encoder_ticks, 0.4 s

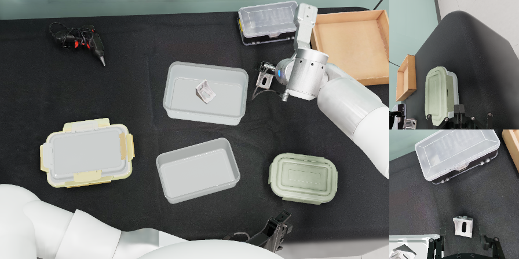R joints 84 26 -108 -53 141 22 -33, 657 -190 70, 52 9 -85, -22 -95 -23, 54. L joints -66 12 117 -111 -24 47 24, 276 -182 86, 46 -71 -54, -65 15 -74, 0. Camera 107 14 1055, 38 -1 -93, -4 -100 0
3001,2341,817,1442,3655,2295,1668,54,1296,2180,3376,788,1772,2581,2319,0

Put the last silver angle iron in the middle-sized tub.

2926,2272,853,1584,3591,2318,1727,51,1296,2180,3376,788,1772,2581,2319,0
